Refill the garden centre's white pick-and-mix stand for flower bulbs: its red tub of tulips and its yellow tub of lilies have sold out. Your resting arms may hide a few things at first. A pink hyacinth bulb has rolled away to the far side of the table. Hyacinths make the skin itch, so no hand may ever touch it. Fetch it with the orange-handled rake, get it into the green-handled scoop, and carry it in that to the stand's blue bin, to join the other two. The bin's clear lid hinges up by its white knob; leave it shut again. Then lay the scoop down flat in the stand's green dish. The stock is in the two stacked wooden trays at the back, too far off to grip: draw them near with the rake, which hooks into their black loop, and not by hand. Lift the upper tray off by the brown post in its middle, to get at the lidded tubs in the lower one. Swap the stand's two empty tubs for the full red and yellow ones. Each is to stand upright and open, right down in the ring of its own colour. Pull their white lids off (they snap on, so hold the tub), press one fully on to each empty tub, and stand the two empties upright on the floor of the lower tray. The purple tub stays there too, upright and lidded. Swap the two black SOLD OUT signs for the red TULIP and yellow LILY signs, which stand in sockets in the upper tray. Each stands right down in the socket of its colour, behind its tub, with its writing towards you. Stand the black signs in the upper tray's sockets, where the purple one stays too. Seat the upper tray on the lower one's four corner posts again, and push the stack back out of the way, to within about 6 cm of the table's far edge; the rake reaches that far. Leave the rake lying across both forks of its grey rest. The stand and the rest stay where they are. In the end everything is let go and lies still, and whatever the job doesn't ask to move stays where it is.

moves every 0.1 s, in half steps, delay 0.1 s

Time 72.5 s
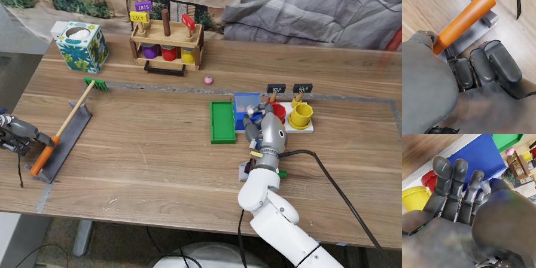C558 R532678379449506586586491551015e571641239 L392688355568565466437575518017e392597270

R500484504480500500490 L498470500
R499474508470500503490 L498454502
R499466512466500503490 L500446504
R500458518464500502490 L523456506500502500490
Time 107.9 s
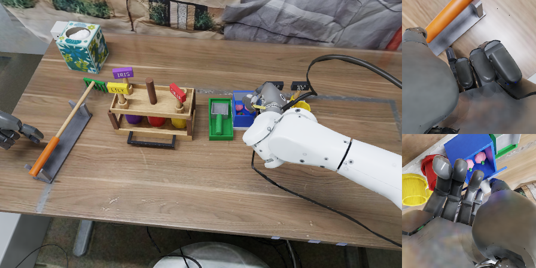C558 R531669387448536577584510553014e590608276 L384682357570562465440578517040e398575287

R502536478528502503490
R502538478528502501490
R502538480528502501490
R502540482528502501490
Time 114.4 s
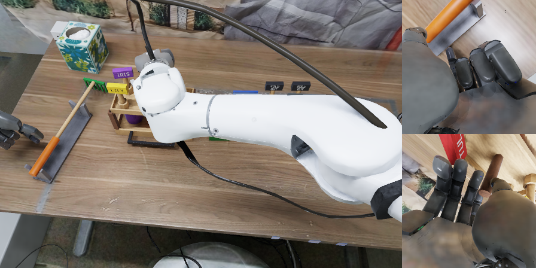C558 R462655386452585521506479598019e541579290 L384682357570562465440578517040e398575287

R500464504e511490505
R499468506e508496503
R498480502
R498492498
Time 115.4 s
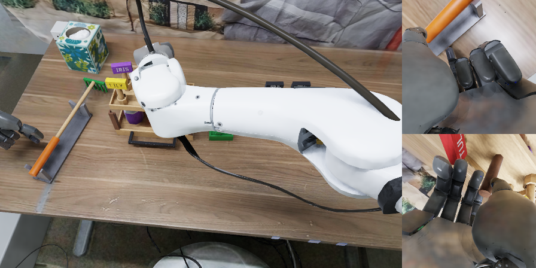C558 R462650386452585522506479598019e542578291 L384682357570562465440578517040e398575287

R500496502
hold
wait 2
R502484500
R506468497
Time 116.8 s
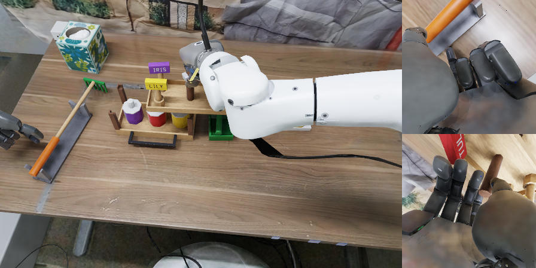C558 R494644378450585519500478598019e581569292 L384682357570562465440578517040e398575287

R623522467500492498490
R623522467498494500490
R625522467498496500490
R625522467498496500490
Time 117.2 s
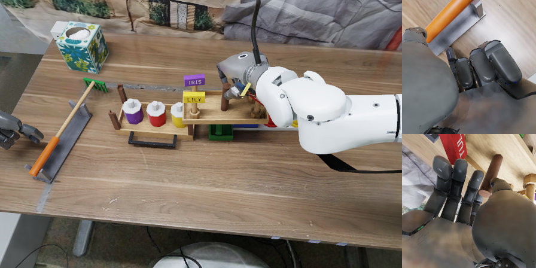C558 R517647372449585516495478597019e603567282 L384682357570562465440578517040e398575287

R625522465498494500490
R625522467498494498490e587504409
R627522467498496498490e578508403
R627526465498498500490
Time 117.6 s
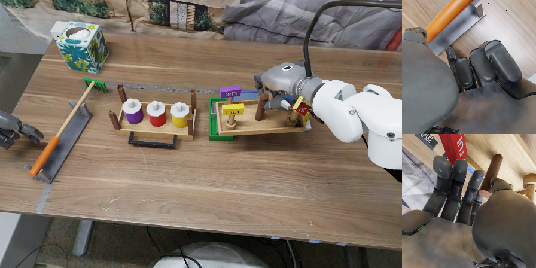C558 R538650367449585514490478597019e618566268 L384682357570562465440578517040e398575287

R625528463498496502490
R625524467498496502490
R632522470498498500490
R632520470498498500490
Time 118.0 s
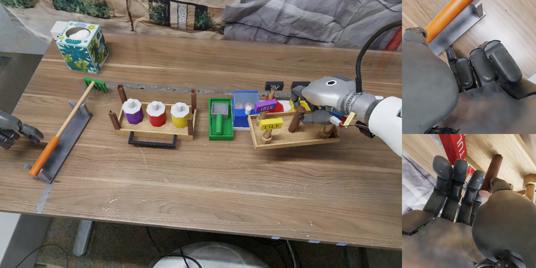C558 R560654360448585511485478596019e629568250 L384682357570562465440578517040e398575287

R628522471498498500490
R628526471498498500490
R612542474498498500490
R598556478
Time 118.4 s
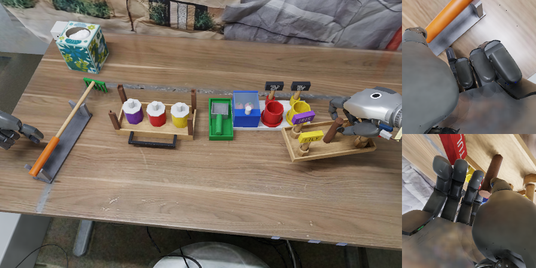C558 R584659354448585509482478596019e632569238 L384682357570562465440578517040e398575287

R560572482498500500490
R531582487
R505572489
R499556492
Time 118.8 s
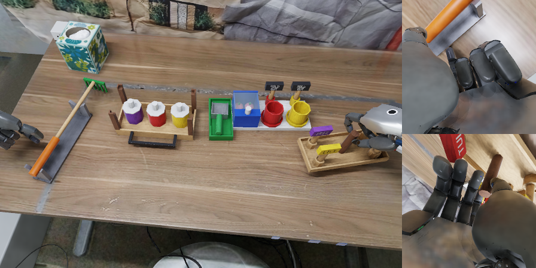C558 R594672352448585509481478596019e632572240 L384682357570562465440578517040e398575287

R500544496
R500540496
R499534494 L500484500
R499526494e494498521 L502468500
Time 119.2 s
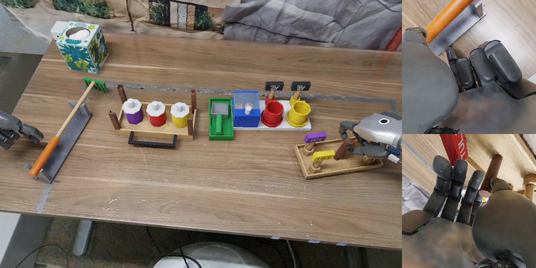C558 R594679352448585509481479596019e631574243 L384681357570562465440578517040e397572286

R500514498498500502524e496492517 L511438505504506500500
R502506498498498500524 L519416510508510501500
R502506496500500500518 L544418522517518504500
R499506494 L567434527521528508500
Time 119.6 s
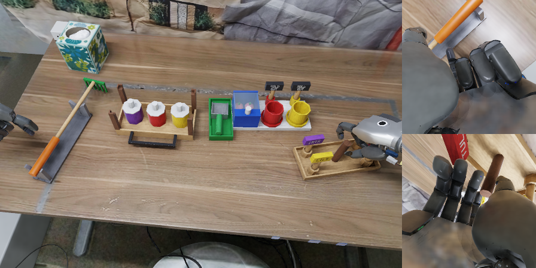C558 R594679353448585509481478596036e630573245 L386670358567565464439576523040e394565282

R499490494 L600462534529542511500
R499472494e505478487 L617480540536550516500
R498438500e509470475 L630496537538554516500
R496416502 L630500537538554516500
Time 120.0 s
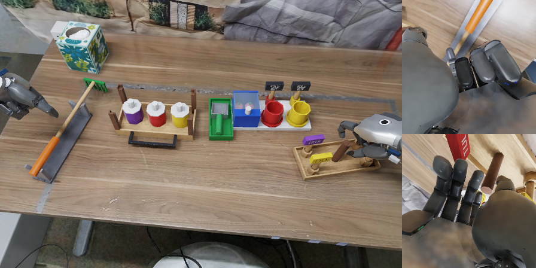C558 R594675352448585508481479596037e631571244 L406663367544582463444557560040e391556277

R482420522498502500500 L628506533538554516496
R466432542496504500500 L626508533536554516500
R435460573494506501500 L626510533536554516500
R415482595492508501500 L624512533536554518500
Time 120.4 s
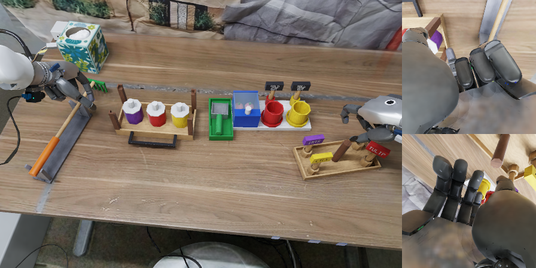C558 R589662359448585508486482597037e629566247 L429664376520595476467530590038e393555280

R404506600490506499495 L624510533536554518500
R404518600488506499495 L624510533536554518500
R404524602488508499495 L610516529532546517500
R404522604488508499500 L597520526528540513500
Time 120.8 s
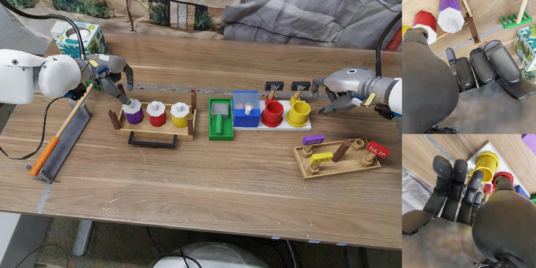C558 R572663380447585504492490599033e618566268 L452665383502600498501502600038e401556289

R408520600488508499500 L566526517519530510500e529528529
R414520597490508499500 L544526514513520507500e520530520
R431516573492506501500 L521524508506508503500
R447514552494504501500 L513518505
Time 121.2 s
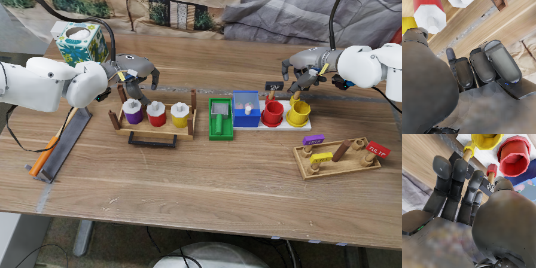C558 R555666398448585501497497600032e600571284 L462670386497600508516492598038e406560294

R473512531 L502508502
R484508518 L500502502
R493506507
R498504500
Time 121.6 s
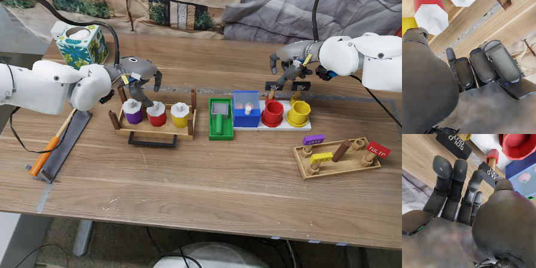C558 R552667402448585501499498600032e592574288 L462671386496600508516492598038e407561295

R498504498
R498504496
R498504496
R498504496
hold
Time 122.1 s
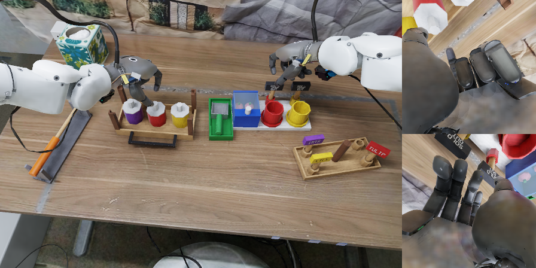C558 R551667402448585500499499600032e591575289 L462671386496600509516492598038e407561295

hold
R502516500499502494500
R504528500499502490500
R502538498499498486500
R504542500498498484500
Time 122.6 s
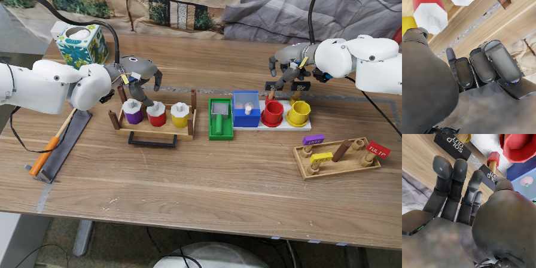C558 R552670402451587501499499600032e590576289 L462671386497600509516492598038e407561295

R504532500499500486500
R502522498499500492500
R502508500500500496469
R502504502500500498469
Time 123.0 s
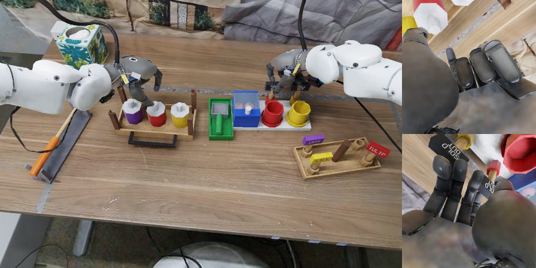C558 R553676402458591500499500600011e586578290 L462671386497600509516492598038e407561295

R500500502500500498491
R500500500500500500491
R500500500500500500491
R500494502
R500488504
R500474504
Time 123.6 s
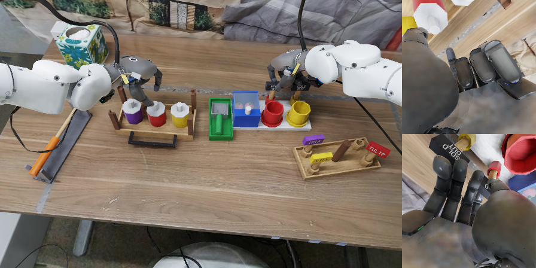C558 R553676402458591499499500600011e586578290 L462671386497600509516492598038e407561295

R500462502
R500454502
R500452502
R502430502
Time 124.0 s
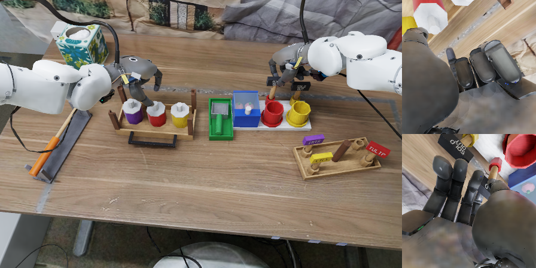C558 R553670402459591499499501600011e588573290 L462671386497600509516492598038e407561295

R502408502
R514398499
R525400491504498502491
R551432473502496500491
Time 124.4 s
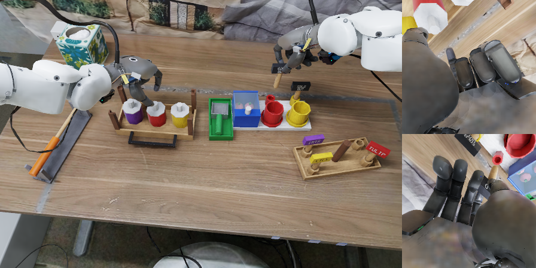C558 R554655401458591499499501600011e594564288 L462671386496600509516492598038e407561295

R570462461
R589502445500496500491e579496446
R598524438500494500491e580510439
R602536433498494502491
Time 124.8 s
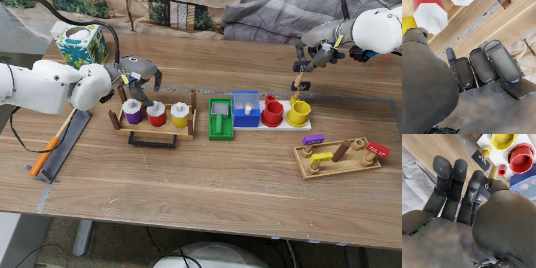C558 R568649393459591499495499600011e607559279 L462671386496600509516492598038e407561295

R600540433
R602538435500496502491
R600538435500494502491
R602540435
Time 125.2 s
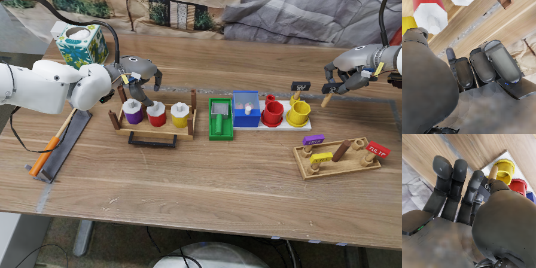C558 R587657380459591496490499600011e619561268 L462671386496600509516492598038e407561295

R604540437500496500491
R602542439
R597544442498498500491
R572544454
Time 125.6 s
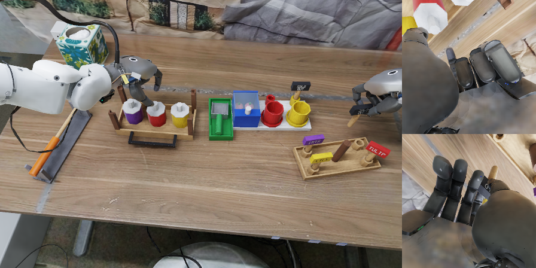C558 R607665367459591495486499599011e625565259 L462671386496600509516492598038e407561295

R551542471500498500491e507528487
R525530485e502524496
R511522493
R502508500
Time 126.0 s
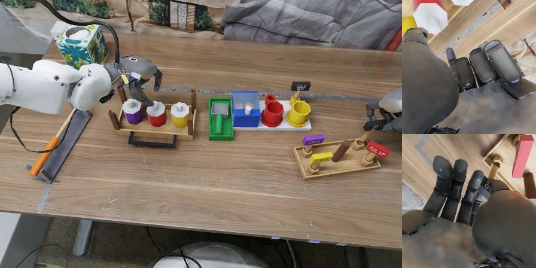C558 R614671363459591494485500599011e626568257 L462671386496600509516492598038e407561295

hold
hold
hold
R496502500498502500491
R492508499496506502491
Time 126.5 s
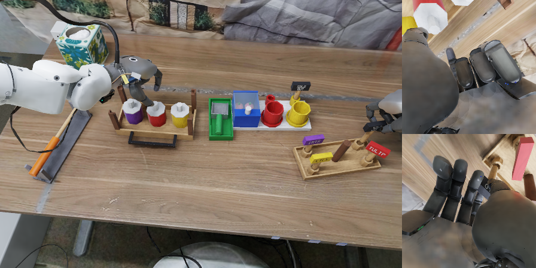C558 R614672363459591494485500599011e626569257 L462671386496600509516492598038e407561295

R494506499
R496504498
R498506500
R498512500
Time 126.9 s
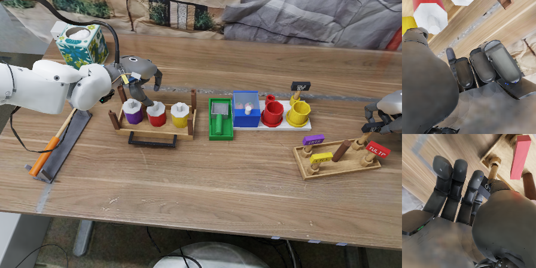C558 R613673362458591494487501599011e626570257 L462671386496600509516492598038e407561295

R500516500
R502516502
R502518500
R500518500
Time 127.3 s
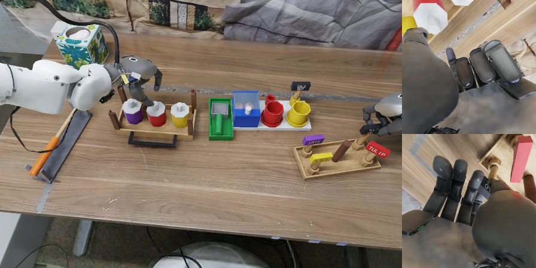C558 R614676363458591494487501599011e625571258 L462671386496600509516492598038e407561295

R500518498
R500516498
R500516500
R500516500
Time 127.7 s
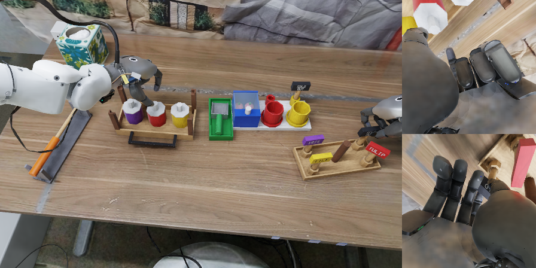C558 R613679363458591494487501599011e625572259 L462671386496600509516492598038e407561295

R500510500
hold
hold
hold
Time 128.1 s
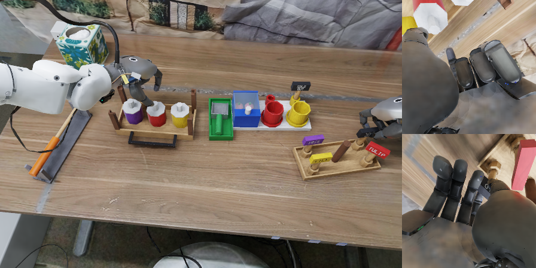C558 R613680363458590494487501599011e624573260 L462671386496600509516492598038e407561295

R500502500500500500521
R500502500500500500521
R500502498500500500516
hold
hold
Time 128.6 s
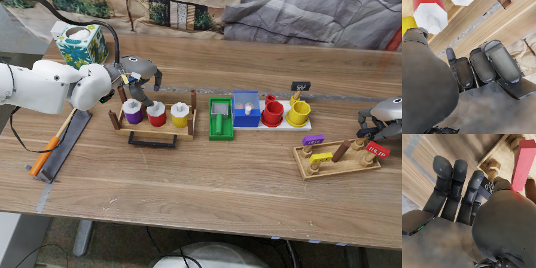C558 R613680363458590494487501599027e624573259 L462671386496600509516492598038e407561295

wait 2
R498482500
R496466500
R494454503
R492450505
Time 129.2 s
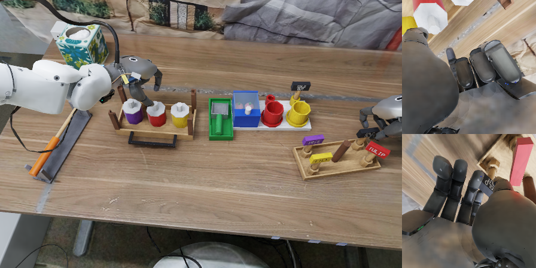C558 R613676362458590494487501599027e625571258 L462671386496600509516492598038e407561295

R467464515
R442480526
R401496538500502502516
R378506547500502502516
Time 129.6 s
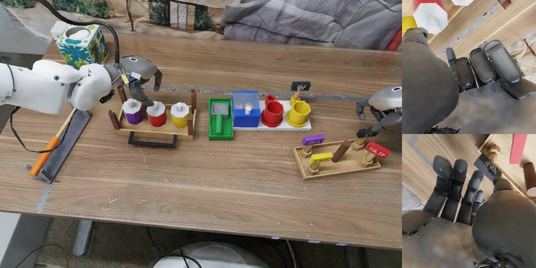C558 R606672366458591495489501599031e625568259 L462671386496600509516492598038e407561295

R364512548500500502518
R366518546500500502511
R368518546500502502515e455528555
R366518546500502502511e449534555
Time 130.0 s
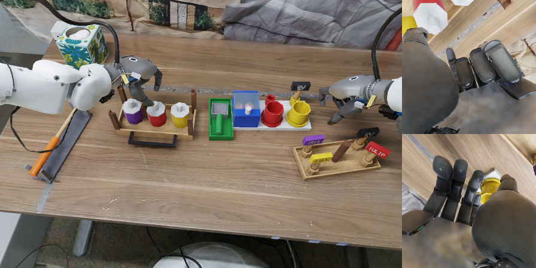C558 R580674377457590497493500600056e617571270 L462671386496600509516492598038e407561295

R370516544500502504514
R378516541500500504510
R411512531500502502509
R436510523500502500505
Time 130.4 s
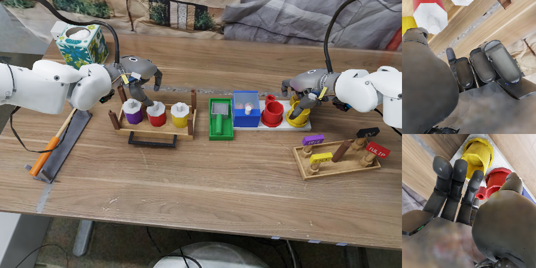C558 R560676384455589498494499600070e608575278 L462671386496600509516492598038e407561295

R465506514
R477504508
R490502503
R496500500
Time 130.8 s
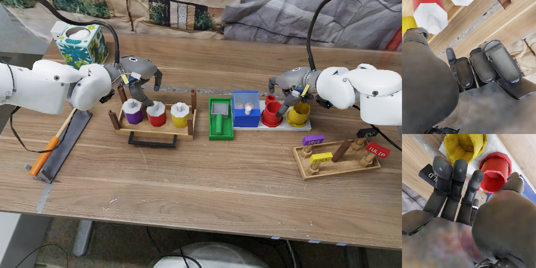C558 R553677387456590498494499600073e604577282 L462671386496600509516492598038e407561295

hold
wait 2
R498514498498506500500
R498526498500510500500
R495538494500512500500
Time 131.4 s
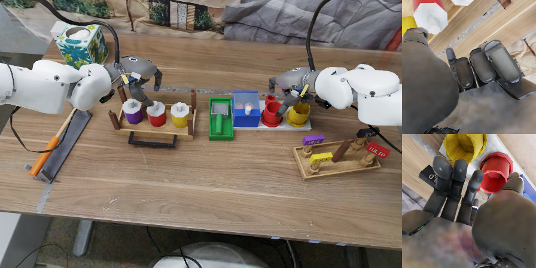C558 R554679387456590500499499600073e603578282 L462671386496600509516492598038e407561295

R495544494500514502500
R493534495498510502500
R495524494498506500500
R498508500500504500460
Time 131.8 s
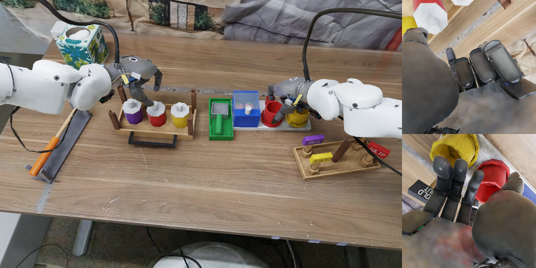C558 R553685386455589503505500600073e601582282 L462671386496600509516492598038e407561295

R498502502500502500460
R498500500500500500460
R498500500500500500460
R500500500500500500460
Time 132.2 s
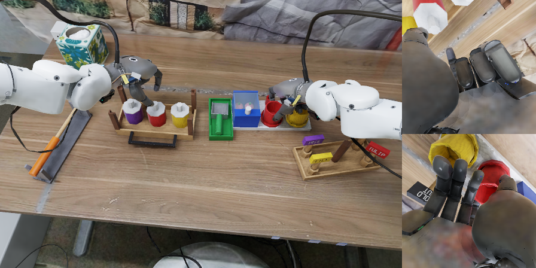C558 R553686386455589503507500600049e600582283 L462671386496600509516492598038e407561295

R500500500500500500460
R500486500
R500472500
R498452502
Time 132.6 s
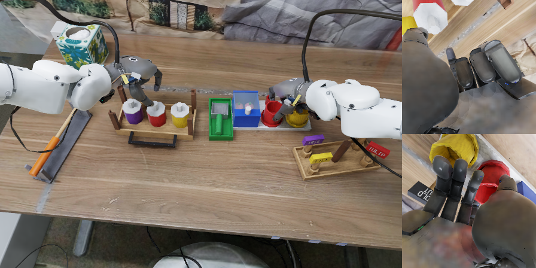C558 R553684386456590503507500600049e601580282 L462671386496600509516492598038e407561295

R498440502
R500406504
R502380504
R492368505
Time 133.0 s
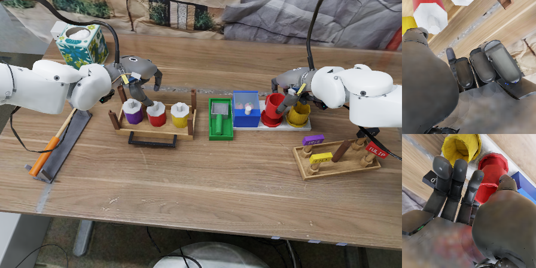C558 R553672385456590502507501600049e604574281 L462671386496600509516492598038e407561295

R484372500
R464412484504496502490e517468486
R451446473504496502490e509486491
R424500450500494502490
